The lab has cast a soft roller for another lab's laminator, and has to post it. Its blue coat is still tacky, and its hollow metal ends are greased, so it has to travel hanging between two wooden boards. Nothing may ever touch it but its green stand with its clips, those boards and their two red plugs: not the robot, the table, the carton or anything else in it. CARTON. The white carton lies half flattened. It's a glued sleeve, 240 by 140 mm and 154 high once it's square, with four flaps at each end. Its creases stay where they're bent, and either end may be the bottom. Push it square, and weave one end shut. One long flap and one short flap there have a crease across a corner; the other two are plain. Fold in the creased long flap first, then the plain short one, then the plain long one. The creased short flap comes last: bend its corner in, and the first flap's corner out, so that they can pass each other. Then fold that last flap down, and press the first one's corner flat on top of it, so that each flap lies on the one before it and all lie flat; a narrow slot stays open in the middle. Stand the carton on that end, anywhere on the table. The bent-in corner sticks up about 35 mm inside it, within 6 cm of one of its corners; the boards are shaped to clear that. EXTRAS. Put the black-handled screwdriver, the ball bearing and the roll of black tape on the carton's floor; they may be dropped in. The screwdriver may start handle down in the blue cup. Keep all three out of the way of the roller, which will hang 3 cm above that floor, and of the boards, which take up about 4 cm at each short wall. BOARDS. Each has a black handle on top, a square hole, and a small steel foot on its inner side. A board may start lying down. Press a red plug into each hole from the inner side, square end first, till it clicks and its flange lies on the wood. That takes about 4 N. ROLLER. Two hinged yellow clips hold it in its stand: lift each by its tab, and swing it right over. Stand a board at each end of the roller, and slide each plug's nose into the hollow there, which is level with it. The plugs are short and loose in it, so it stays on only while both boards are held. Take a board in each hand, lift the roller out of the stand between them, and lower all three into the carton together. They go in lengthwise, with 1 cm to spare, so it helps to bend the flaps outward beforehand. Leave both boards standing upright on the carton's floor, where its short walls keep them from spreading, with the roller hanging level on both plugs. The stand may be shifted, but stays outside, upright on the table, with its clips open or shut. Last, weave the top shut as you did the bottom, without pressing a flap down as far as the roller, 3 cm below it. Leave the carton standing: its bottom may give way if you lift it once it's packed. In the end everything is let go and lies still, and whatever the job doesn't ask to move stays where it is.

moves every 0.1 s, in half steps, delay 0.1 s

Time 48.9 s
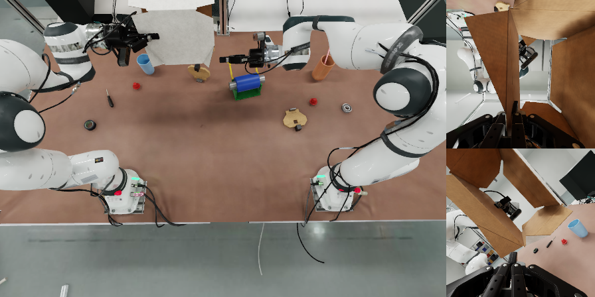C572 R493676406400500495496570571001e618606330 L441643404600500504496501600004e375595292

R420506543
R430502551
R437500553
R452504545496504499499
R462508537496502499499
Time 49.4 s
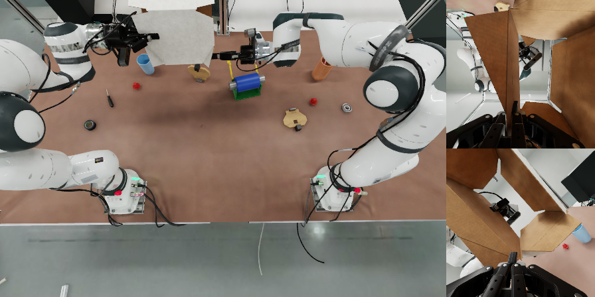C572 R485675410400499495496569572001e614610334 L441643404600500504496501600004e375595292

R470512526495502497499
R472514522495502497499
R474514521495502497499
R474514519495502497499
R504512515495502497499
R535510514495502497499
R538510513495502497499
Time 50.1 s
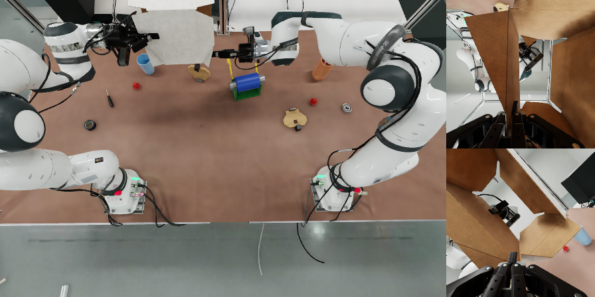C572 R485675411400499495496569572001e615610335 L441643404600500504496501600004e375595292

R556488494495502497499
R565464473
R555424442
R546392422497498495499
R534372409497498495499
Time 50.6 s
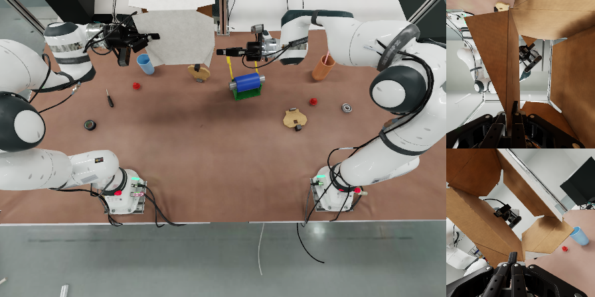C572 R494668409400498496496570572001e619605327 L441643404600500504496501600004e375595292

R526362402497500495499
R508380411497502495499
R489400426495502495499
R458440459495504495499
R432472486493504498499
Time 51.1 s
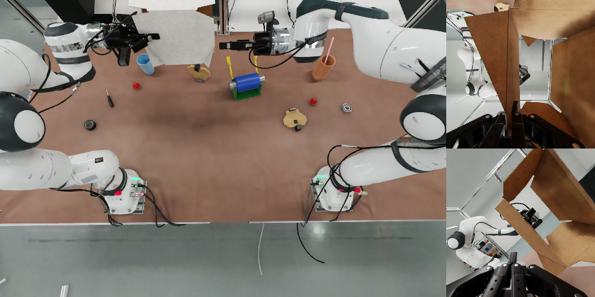C572 R495644393400500494495569572001e623597309 L442643404600500503497501600004e375595292

R430494526494504500499
R434500558494504500499
R453496597492504502499
R466496618492504502499
R475500602494502500499
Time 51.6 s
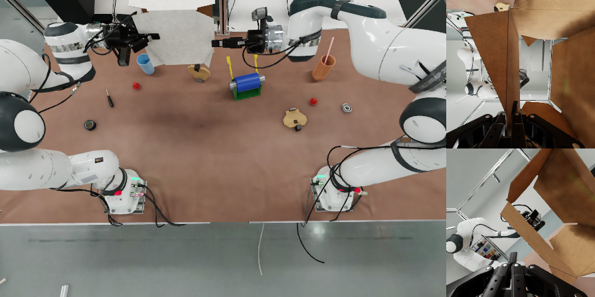C572 R489642397400500495497569572001e622598311 L441643404600500503497501600004e375595292

R473502604
R467500604
R460496601
R454496601
R445500584
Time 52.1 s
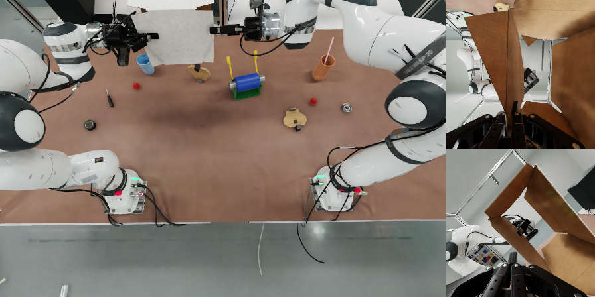C572 R487642410400500495496570572001e619602321 L441643404600500504496501600004e375595292

R437502568
R430504547
R423504530
R465500524
R508498523
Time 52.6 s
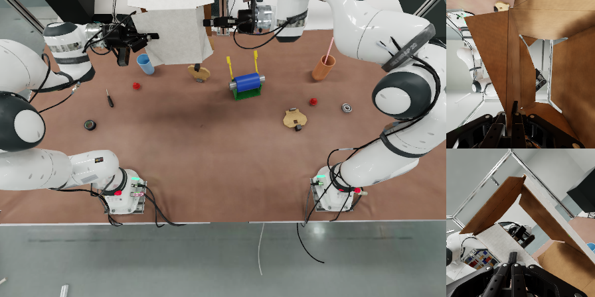C572 R480641416400499495496570571001e616605328 L441643404600500503497501600004e375595292

R550496526
R552494524
R568484516
R574476508
R583468501497498495499
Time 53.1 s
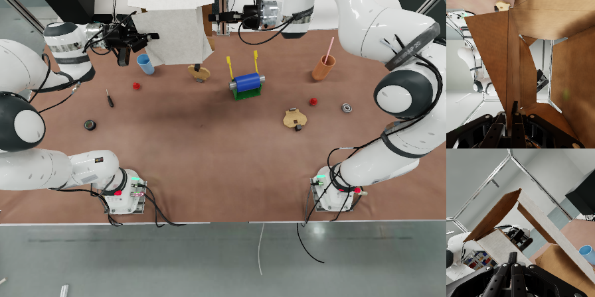C572 R489638420400498496496570572001e619604327 L441643404600500503497501600004e375595292

R568430499497498495499
R549396498497498495499
R526368495497500495499
R507352496
R475388500
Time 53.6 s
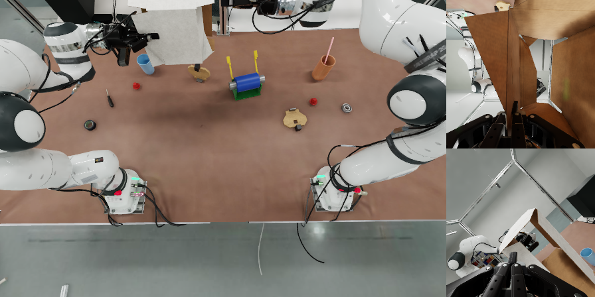C572 R498620419400499495496570571001e622601320 L441643404600500503497501600004e375595292

R446430508
R425484513
R409518515
R425556521
R447580526
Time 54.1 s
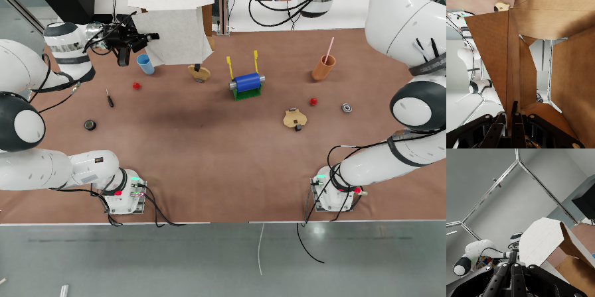C572 R490612415400500495497570571001e621600319 L441643404600500504496501600004e375595292

R469566531
R475564531
R473560523
R473550517
R471548514
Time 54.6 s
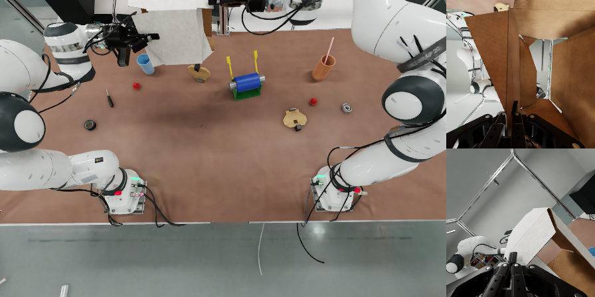C572 R487624417400501494497571570001e619602323 L441643404600500504496501600004e375595292

R470546512
R469542514
R471538514
R469528514
R467520515
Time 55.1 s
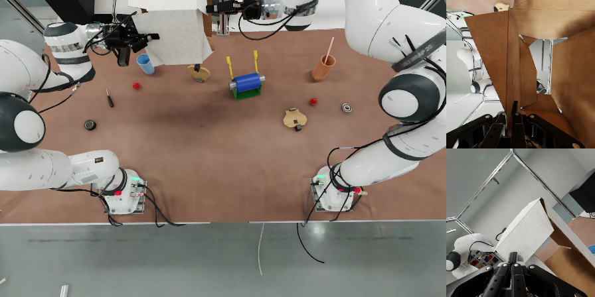C572 R485629416400501494496571570001e618603325 L441643404600500504496501600004e375595292

R462518514
R458516515
R454516514
R458512515
R463510518
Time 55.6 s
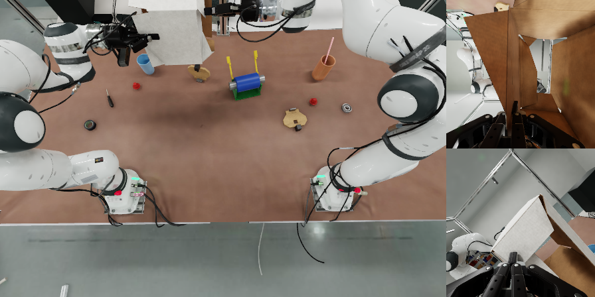C572 R483631415400502494497571570001e618604325 L441643404600500504496501600004e375595292

R468506521
R471506522
R471506522
R471506522
R471504522
R471504522
R472504520
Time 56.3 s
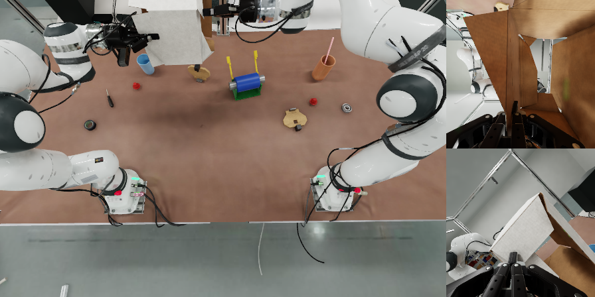C572 R482631416400502495497571570001e617604326 L441643404600500504496501600004e375595292

R478502520
R482502519
R486500516
R489498513
R490498511
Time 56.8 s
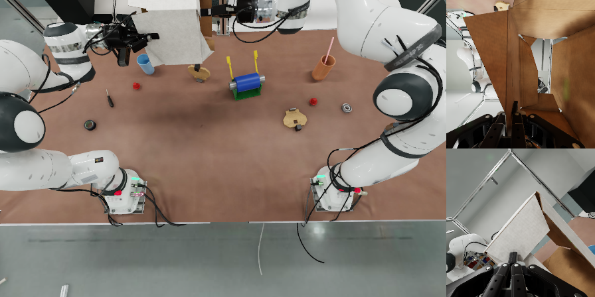C572 R480632417400501495497571570001e616605327 L441643404600500504496501600004e375595292

R490496511
R492496508
R492496508
R494498508
R494498508
R493498506
R493498506
R493498506
R493498506
R493498506
R493498506
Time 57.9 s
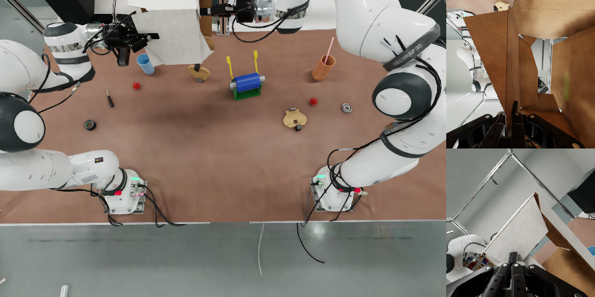C572 R479632417400501496498571571001e616605328 L441643404600500504496501600004e375595292

R495498505
R499498502
hold
R485496500
R471494499
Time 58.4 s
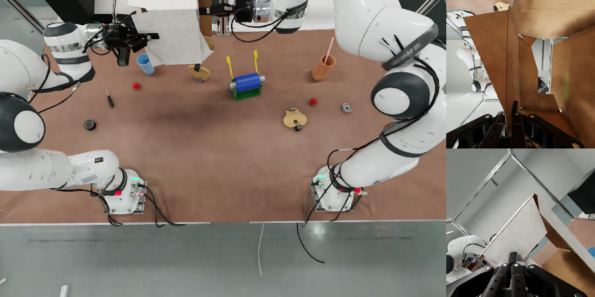C572 R479632418400500496498571571001e615606328 L441643404600500504496501600004e375595292

R499500511
R531506523
R541506523
R563508527
R572510525
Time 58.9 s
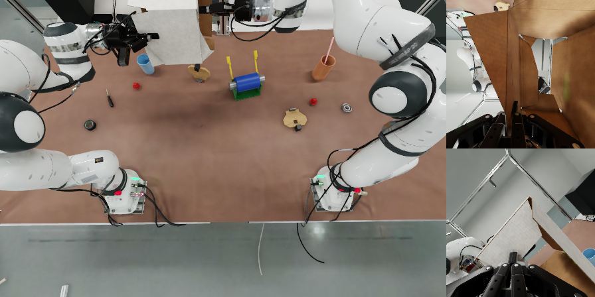C572 R480633422400500498499571571001e615607330 L441643404600500504496501600004e375595292

R577512519
R564514508
R558516500500494498499
R550516493500494498499
R547516490499494496499
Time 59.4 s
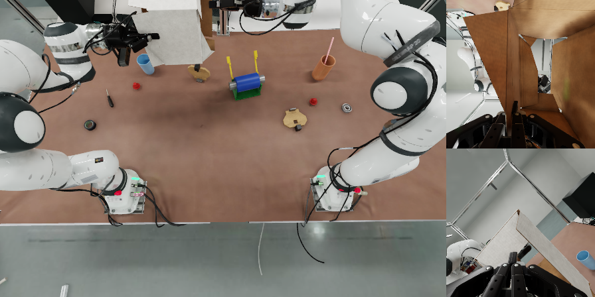C572 R488633427400498499498571570001e617607331 L441643404600500503497501600004e375595292

R547516490501494496499
R547514490501494496499
R546514488501494496499
R546514486501494496499
R545514484501494496499
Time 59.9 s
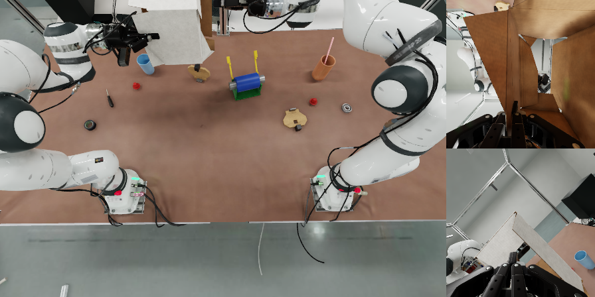C572 R492634430400498499498571571001e618607331 L441643404600500504496501600004e375595292

R541514483501494496499
R536512480500494494499
R531510477499494494499
R529510476499492494499
R528510474499492494499
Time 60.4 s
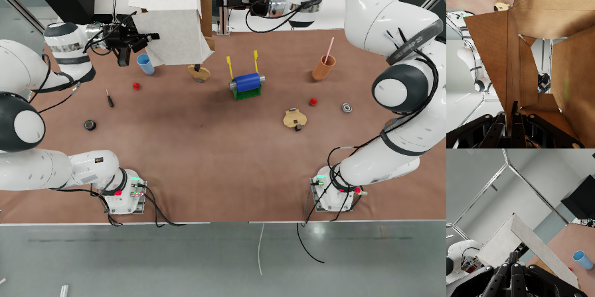C572 R493634431400498499497571571001e619607332 L441643404600500504496501600004e375595292

R529510476500492494499
R529512476500494494499
R529512478500494494499
R529510478499494494499
R529510478499494494499
R529510476499494494499
R527510477499494494499
R527510477499494494499
R527510477499494494499
R527510477499494494499
R527510477499494494499
R528508478499494494499
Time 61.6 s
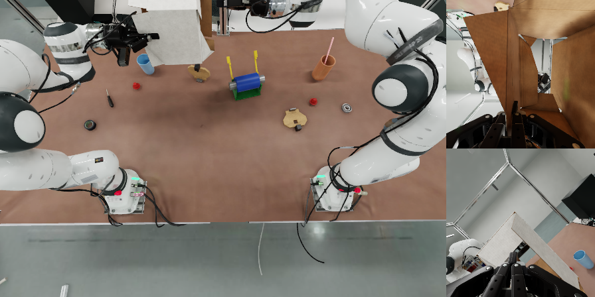C572 R494635430400498497497571571001e619607332 L441643404600500504496501600004e375595292

R523504484
R514500488
R506498490
R502498491
R502500493
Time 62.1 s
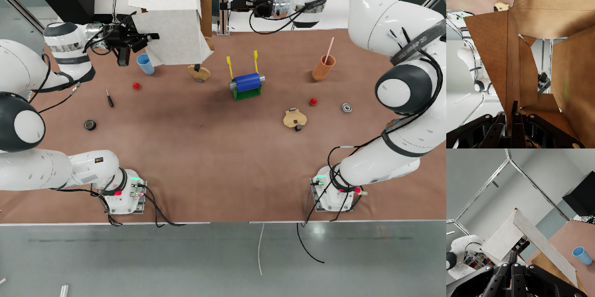C572 R497636428400499496497570571001e620606331 L441643404600500504496501600004e375595292

R502500493
R502498493
R502498493
R502498493
R501498496
R497510521
R494522549
R489532577
R484526572
R477530587
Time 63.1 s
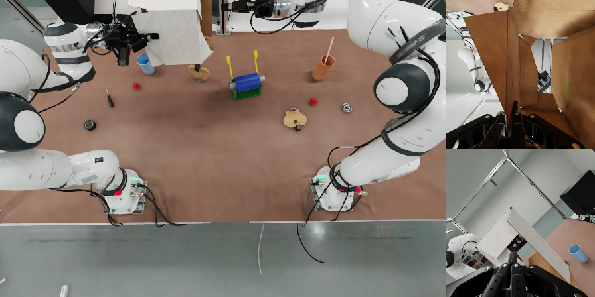C572 R498639433400502496498570571001e620608334 L441643404600500504496501600004e375595292

R471532594
R469534605
R471524586
R455526584
R440528581
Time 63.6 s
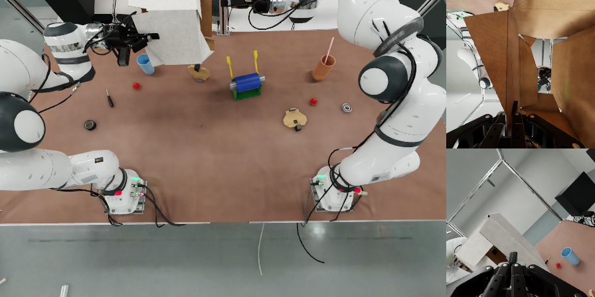C572 R497645446400501496498571571001e617617345 L441643404600500504496501600004e375595292

R444520562
R428512541
R419506521
R432502486
R450502459
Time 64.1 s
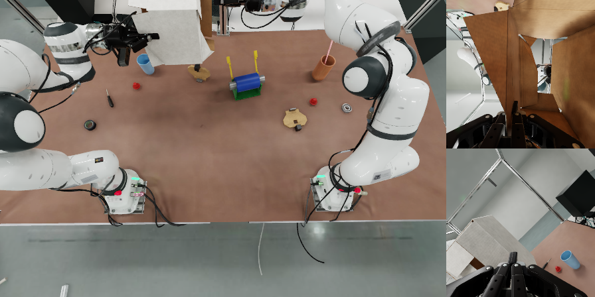C572 R488648449400500494496571570001e613624350 L441643404600500504496501600004e375595292

R466502441
R479502427500506500499
R485502425500508500499
R487504425502508500499
R480504437502508500499
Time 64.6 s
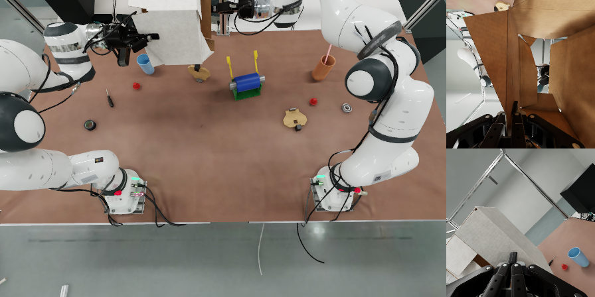C572 R483648438400500493495571570001e612620346 L441643404600500503497501600004e375595292

R470504448502506501499
R458504465
R447502480
R440502491
R431498495
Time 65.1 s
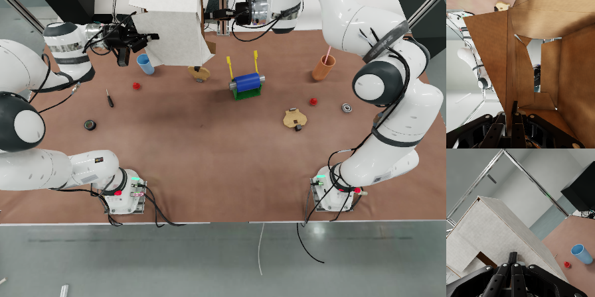C572 R479648431400502494497571570001e612616342 L441643404600500503497501600004e375595292

R468502504499504504499
R507506513499504504499
R544512520500504506499 L504498501
R573520520500504506499
R590524514500504506499
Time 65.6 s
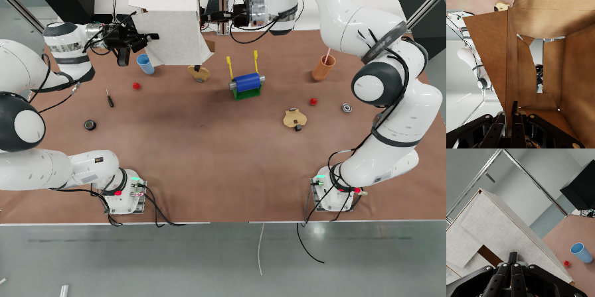C572 R481650431400502494498571570001e613615341 L441643404600500503497500600004e375595292

R597522508501504506499
R576542499
R551560491
R530574488
R509584487
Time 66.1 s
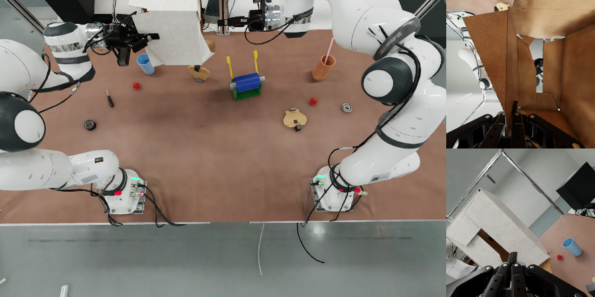C572 R495660432400502494498571570001e618613341 L441643404600500503497500600004e375595292

R499588490
R493590496500504506499
R488594501500504506499
R486596503500504506499
R483596504502502508499
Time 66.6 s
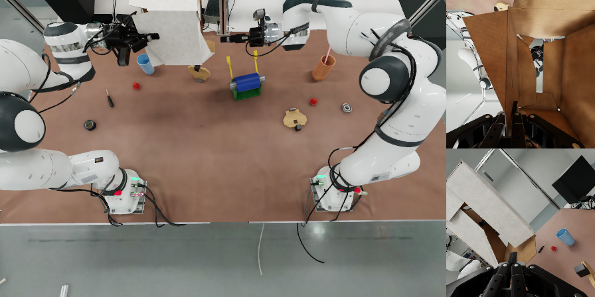C572 R496677429400503495499572570001e618616344 L441643404600500503497500600004e375595292

R468590504502502508499
R453584504502504508499
R431552505501504506499
R411518506501504506499
R415476516503504505499
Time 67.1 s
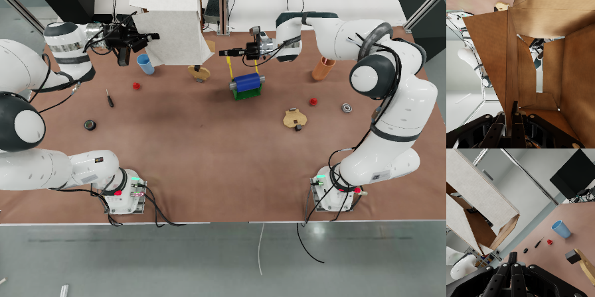C572 R492691426400502493497572569001e615621349 L441643404600500503497500600004e375595292

R427448523503506503499
R449428528501506504499
R466416529499508502499
R473416525498508500499
R474416519498508500499
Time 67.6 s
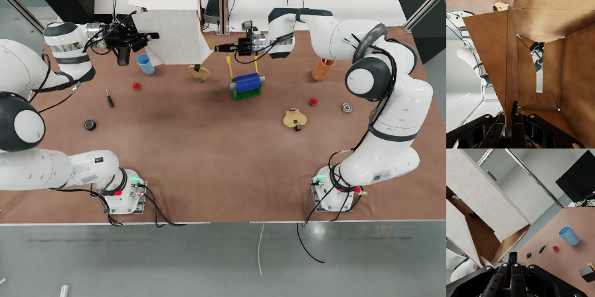C572 R485681427400500493495570571001e613621348 L441643404600500504496500600004e375595292

R467426515498506499499 L500502498
R459434510496504499499 L500504498
R449458509 L500504498
R440478509 L500504498
R434492509 L501504496
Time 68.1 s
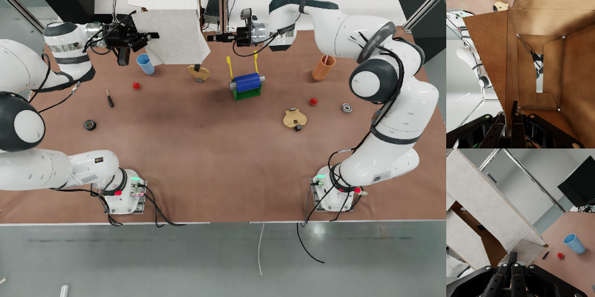C572 R481670427400500494496570571001e612619345 L441643404600499504496500600004e375595292

R428498508 L501504496
R468504512 L501504496
R511510518 L501504496
R522510521 L501504496
R547512521 L501504496
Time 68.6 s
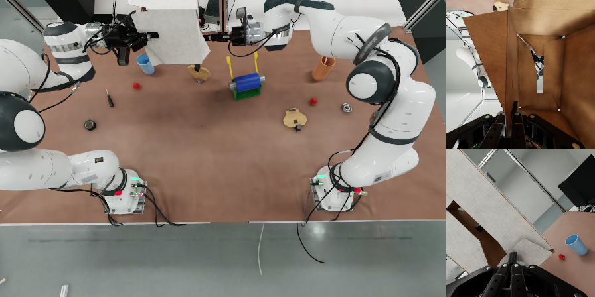C572 R478669428400501495497570571001e611619345 L441643404600499504496500600004e375595292

R555510513 L501502496
R559510505
R545506499
R540502494
R533502492
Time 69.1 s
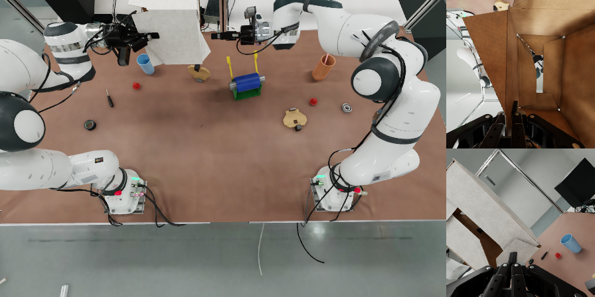C572 R488671431400499496497572569001e615618345 L441643404600499504496500600004e375595292

R529502491
R527504493
R525504494
R523504494
R521502495
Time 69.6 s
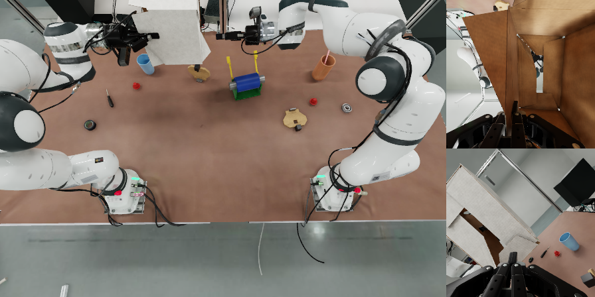C572 R492671431400500496497572569001e617616344 L441643404600499504496501600004e375595292

R522502496
R517502496
R513502495
R507502494
R503502495
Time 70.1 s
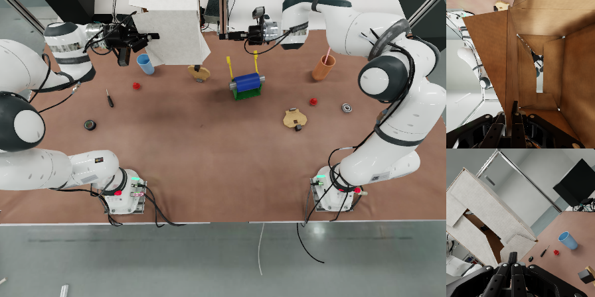C572 R495671431400500496497572569001e618616344 L441643404600500504496501600004e375595292

R501500496
R501500496
R501500496
R501500496
R501500496
R501500496
hold
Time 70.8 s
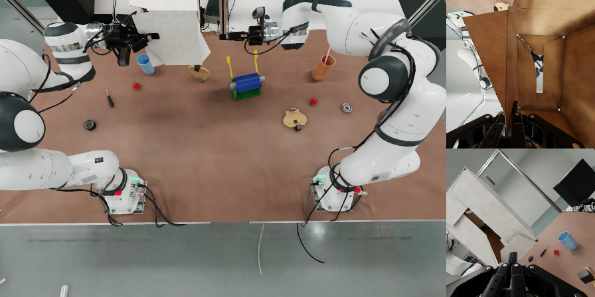C572 R495671430400500495497572570001e618615343 L441643404600500504496501600004e375595292

hold
hold
hold
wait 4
R499506471
R498510443
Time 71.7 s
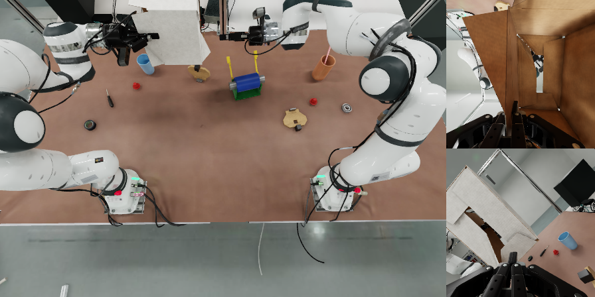C572 R495671430400500495497571570001e618614342 L441643404600500504496501600004e375595292

R498510426
R492508413
R488502406
R489500416499506502499
R469498444499506502499
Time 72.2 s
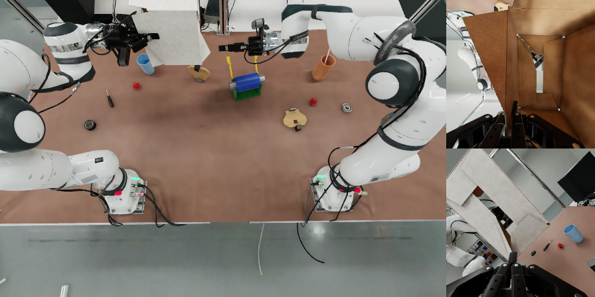C572 R494674415400501493495571571001e618610337 L441643404600500504496501600004e375595292

R449494472499506502499
R434492500500508500499
R422494518500508500499
R418490534499508502499
R414490545497506503499
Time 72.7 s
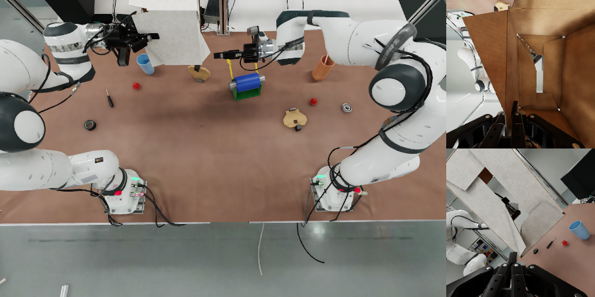C572 R487674409400502493496570572001e617609334 L441643404600500504496501600004e375595292

R417494548495506505499
R419500548493506504499
R422502543493506504499
R423500538492506502499
R463500534492506502499
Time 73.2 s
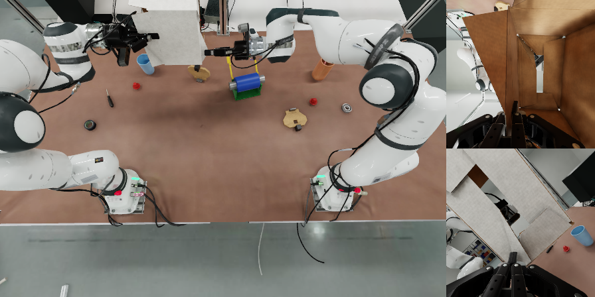C572 R478673412400501493496568573001e613612338 L441643404600500504496501600004e375595292

R504500530492506502499
R538502525492504502499 L504500499
R561504521492504502499 L504500499
R581508502492502502499
R590508481494502501499
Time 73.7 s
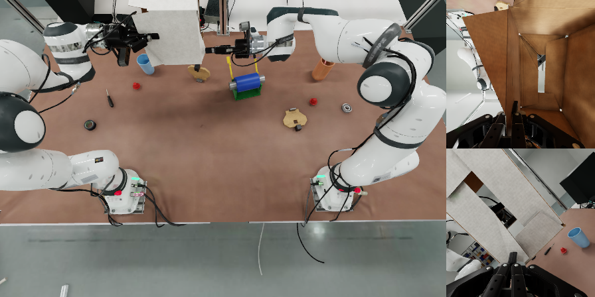C572 R483674416400500495497570572001e615612338 L441643404600500503497501600004e375595292

R577506472
R574506460
R570504457
R564504459
R546500472
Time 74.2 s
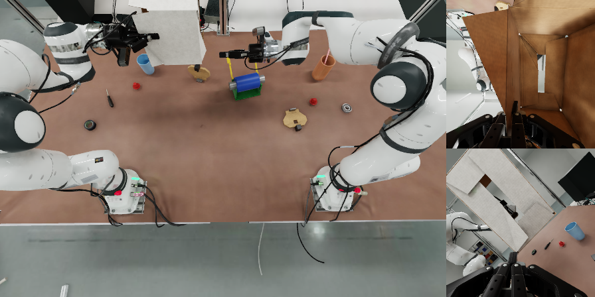C572 R498677410400500494496570571001e620608334 L441643404600500503497501600004e375595292

R540498477
R533496483
R529496486
R526496489
R523494492
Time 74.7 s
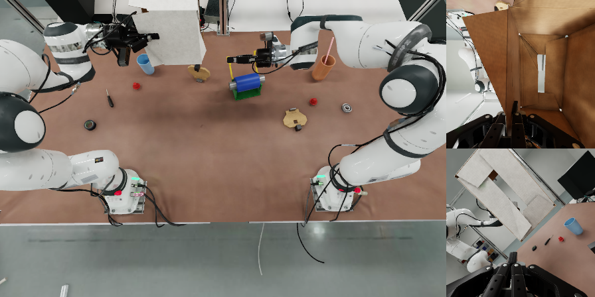C572 R505678406400501494497571571001e622605329 L441643404600500503497501600004e375595292

R519494493
R517492494
R517492496
R517492496
R512490499
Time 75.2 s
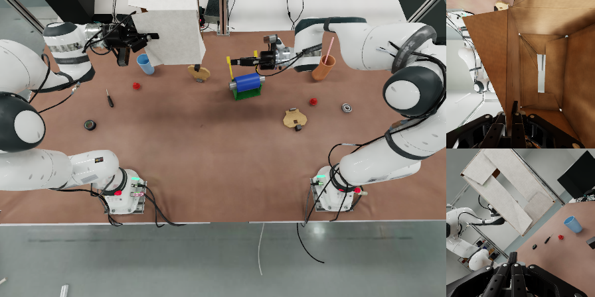C572 R508679404400501495497571571001e623603327 L441643404600500504496501600004e375595292

R506490500
R503488503
R499488504
R499488504
R499490504
R499490504
R499490504
R498488507
R498488507
R498488507
R498490507
R498490507
R498492507
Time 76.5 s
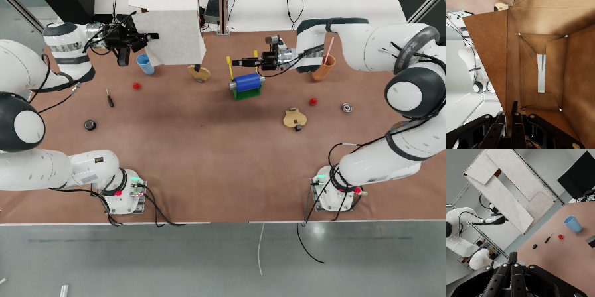C572 R509679403400501495497570571001e624603326 L441643404600500504496501600004e375595292

R500494506
R499496504
hold
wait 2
R489460521
R480420542
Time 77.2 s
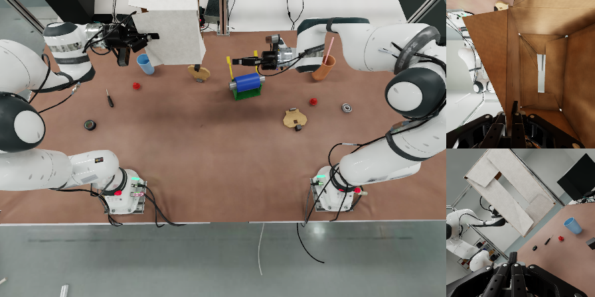C572 R509677404400500496497571571001e624602325 L441643404600500504496501600004e375595292

R471384563
R464364575
R461366580497500495499
R458374579496498491499
R456382577496498491499
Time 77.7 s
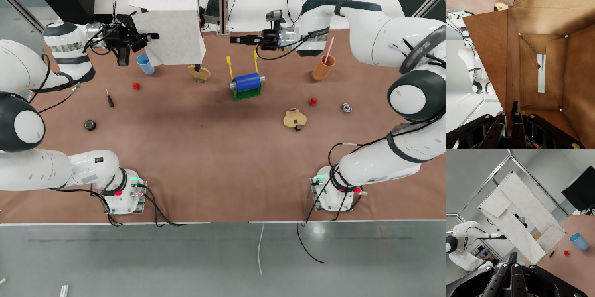C572 R505652415400497497495569572001e624602324 L441643404600500504496501600004e375595292

R452384578496498491499
R449388581496498493499
R446390586494498493499
R444394595495498495499
R443394601495500495499
